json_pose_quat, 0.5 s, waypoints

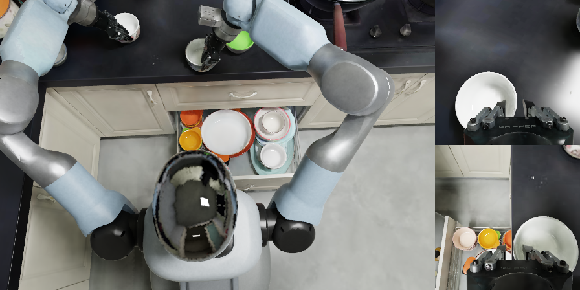R 526 -4 817, 4 37 -93, 100 0 4, 28. L 662 251 806, 29 -37 -88, -86 -50 -7, 29. Camera -28 -30 1645, 31 -2 -95, -4 -100 0
{"right": {"position": [0.526, -0.004, 0.817], "rotation": [0.120, -0.691, -0.697, -0.149], "gripper": 0.028}, "left": {"position": [0.662, 0.251, 0.806], "rotation": [0.089, 0.836, -0.491, 0.227], "gripper": 0.029}}

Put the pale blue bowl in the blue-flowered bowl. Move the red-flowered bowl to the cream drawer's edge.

{"right": {"position": [0.525, -0.003, 0.813], "rotation": [0.119, -0.691, -0.697, -0.148], "gripper": 0.000}, "left": {"position": [0.662, 0.247, 0.803], "rotation": [0.090, 0.836, -0.492, 0.226], "gripper": 0.000}}
